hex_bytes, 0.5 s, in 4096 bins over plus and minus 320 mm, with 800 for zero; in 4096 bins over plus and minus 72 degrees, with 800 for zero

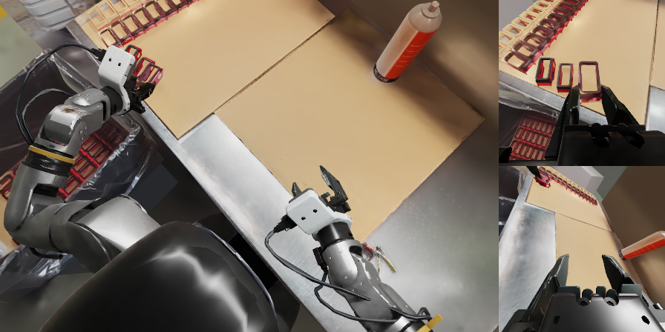R 103 568 131, -21 45 87, 76 -49 44, 51. L -215 635 350, 34 65 68, 90 -1 -44, 27. Camera 693, 0 96 26, 100 0 0

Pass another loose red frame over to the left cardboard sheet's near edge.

76A82976964C7DBB0260C800800800800800800D3F
